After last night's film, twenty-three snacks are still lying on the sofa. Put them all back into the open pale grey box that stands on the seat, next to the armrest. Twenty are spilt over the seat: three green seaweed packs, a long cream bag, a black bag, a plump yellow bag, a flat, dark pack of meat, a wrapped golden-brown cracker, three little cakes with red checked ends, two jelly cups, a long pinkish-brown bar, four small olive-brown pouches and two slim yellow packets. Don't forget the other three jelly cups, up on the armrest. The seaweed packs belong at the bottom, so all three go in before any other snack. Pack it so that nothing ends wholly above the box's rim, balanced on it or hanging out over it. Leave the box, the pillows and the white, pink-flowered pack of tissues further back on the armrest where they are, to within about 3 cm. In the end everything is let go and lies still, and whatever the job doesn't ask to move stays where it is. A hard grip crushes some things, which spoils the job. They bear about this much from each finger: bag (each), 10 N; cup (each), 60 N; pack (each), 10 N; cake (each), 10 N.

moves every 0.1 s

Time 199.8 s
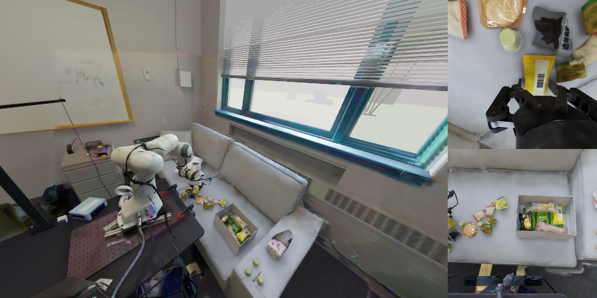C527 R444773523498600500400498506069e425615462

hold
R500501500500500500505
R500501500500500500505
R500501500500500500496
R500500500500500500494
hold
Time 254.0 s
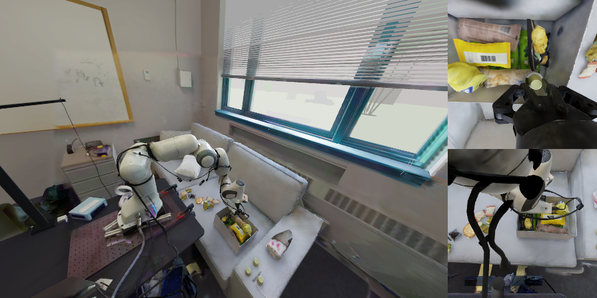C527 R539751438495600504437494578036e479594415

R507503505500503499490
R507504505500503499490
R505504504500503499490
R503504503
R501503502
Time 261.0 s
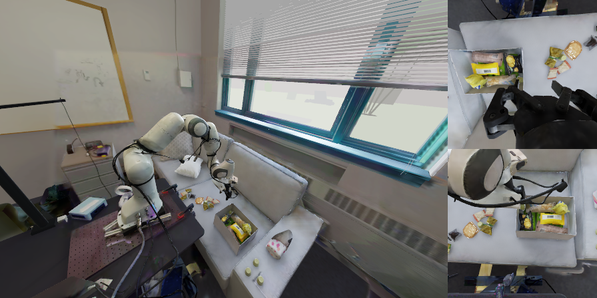C527 R514719450492600495445500583082e463558429

R428526534501520496500
R422528535502524496500
R421528534502527495500
R423528532502530495500
R426528530502531496500
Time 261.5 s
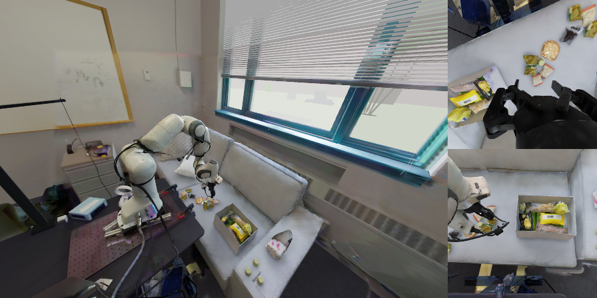C527 R485730467496600501474497596082e456564441

R427528530503531496500
R429529530503531496500
R429530530503529497500
R430531530503528497500
R432533532502525497500
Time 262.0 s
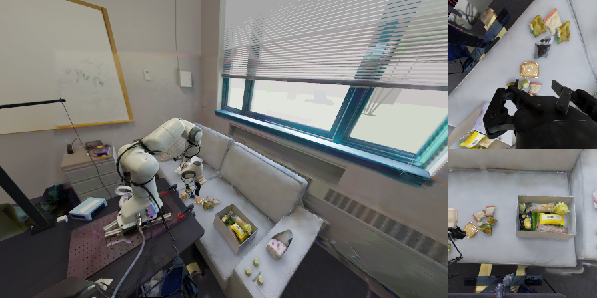C527 R456740482499600508511492599082e447575453

R433535533502522497500
R443541530501515497500
R452546526500510497500
R471549518499505497500
R486549512499503497500
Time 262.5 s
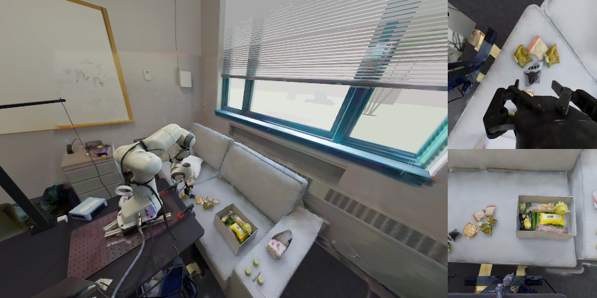C527 R434754494501599510526490596082e433590462

R500542505499501497500
R506534501
R508522499
R507512499
R504505498
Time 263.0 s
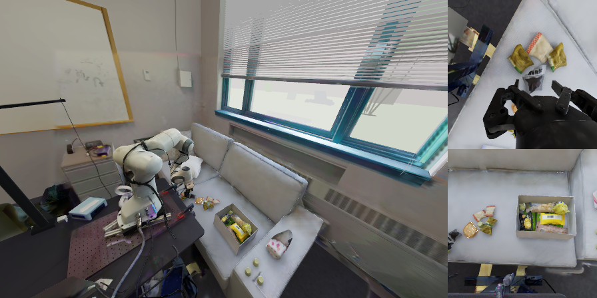C527 R434764496503599511528489595082e429601463

R502502497
R502501496
R501501495
R501501495
R500500496
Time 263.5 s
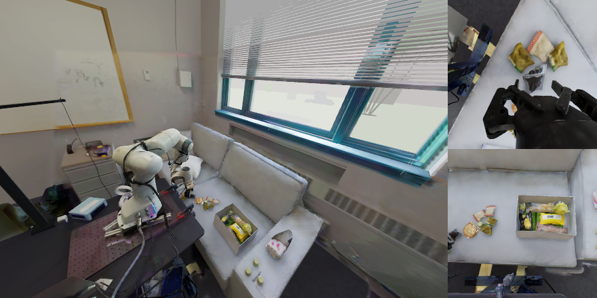C527 R434764495504599510528490596082e428601464

hold
hold
hold
hold
hold
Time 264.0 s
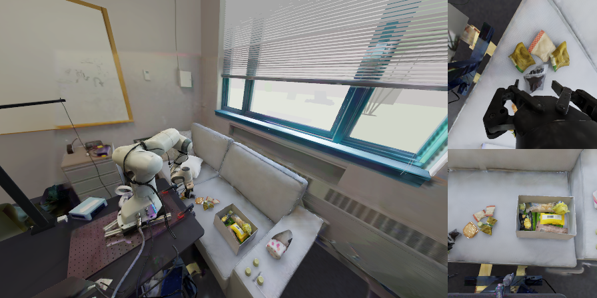C527 R435764495504600509527490596082e427601464

hold
hold
R501501502500502501500
R501504503500504501500
R502505504500505501500
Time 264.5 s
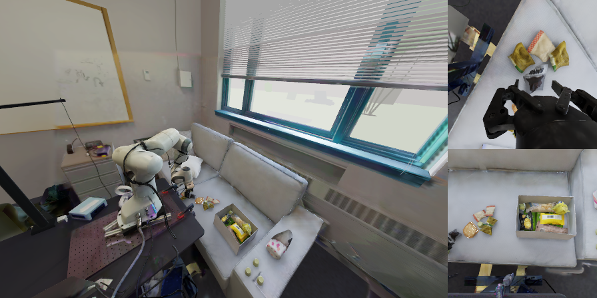C527 R435764495503600509528491595082e427601464

R502508503500504500500
R501511503
R500513502
R499516501
R499517500
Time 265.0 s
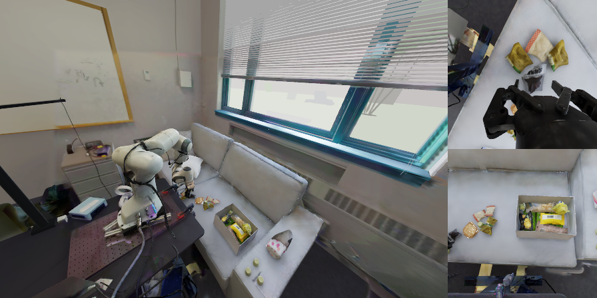C527 R435766496502600509530491595082e426602464

R500517500
R501518500
R501517501
R501517501
R500516501
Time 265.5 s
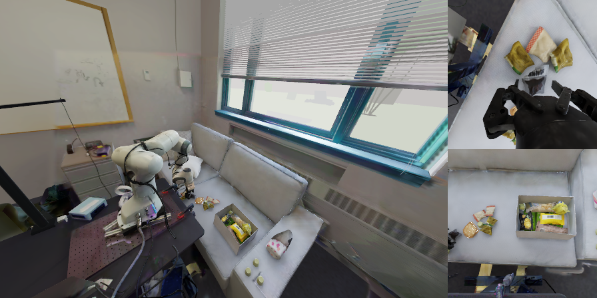C527 R435769496502600509529491595082e425605464

R500516501
R500515501
R500513500
R500512500
R500511499
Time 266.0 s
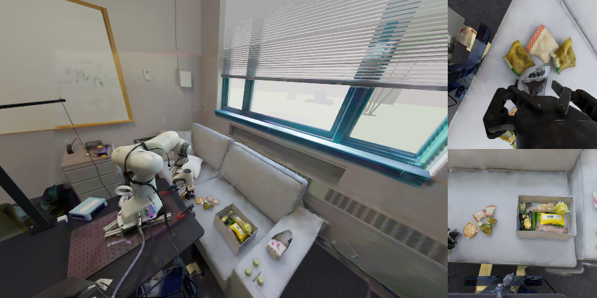C527 R435772497502600509529491595082e424608464

R500511499
R500511499
R499511499
R499511499
R499511499
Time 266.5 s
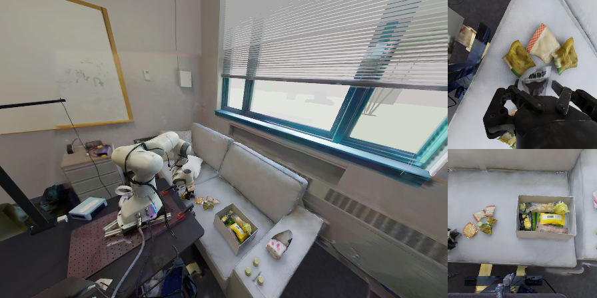C527 R435773497502600509529491595082e424609464

R500511499
R500511499
R500512498
R501513498
R501513497
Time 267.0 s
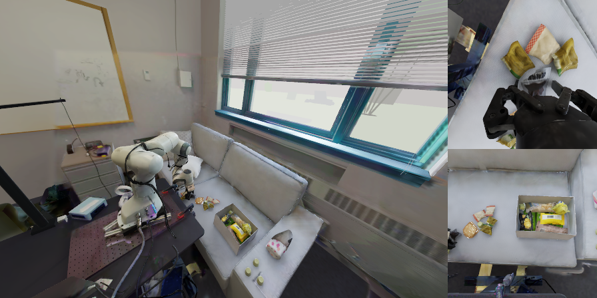C527 R435773497502600509529491595082e424610464

R501512497
R501510497
R501509496
R501509496
R501509496
R500500500500500500500
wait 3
R500498499
R500495498
R500495498
R499495498
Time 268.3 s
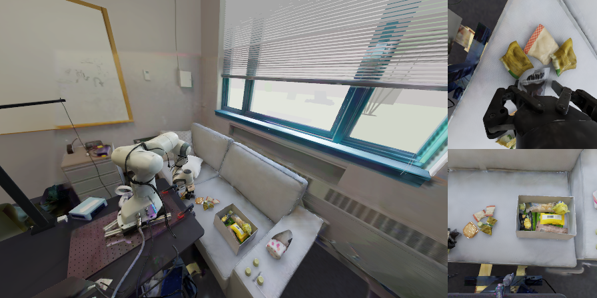C527 R435774498502600509529490595082e423610464

R499496497
R499497496
R499498495
R499498495
R499498496
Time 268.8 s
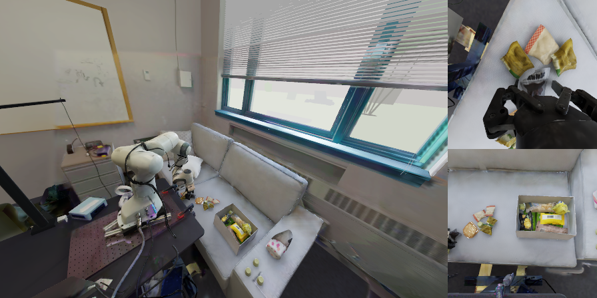C527 R435773498502600509528491595082e423609464

R499498498
hold
hold
hold
R500500501500500500484
